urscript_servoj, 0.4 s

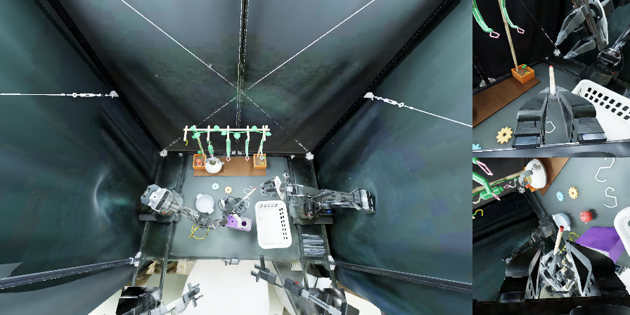R joints -9 -40 42 -13 34 127, 66 -145 296, 24 78 -58, -49 -42 -76, 34. L joints -22 11 14 89 63 -116, 6 -40 272, 67 -71 -20, -71 -70 8, 8. Camera -217 19 1254, 44 -1 -90, 2 -100 2
servoj([-0.1613, -0.7026, 0.7346, -0.2232, 0.5855, 2.2119]) # right
rq_move(111) # right
servoj([-0.3766, 0.1857, 0.2417, 1.5588, 1.0986, -2.0303]) # left
rq_move(221) # left

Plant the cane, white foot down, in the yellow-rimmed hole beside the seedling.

servoj([-0.1601, -0.7006, 0.7280, -0.2097, 0.5804, 2.2063]) # right
rq_move(110) # right
servoj([-0.3096, 0.2179, 0.3374, 1.8202, 1.0833, -2.1797]) # left
rq_move(255) # left
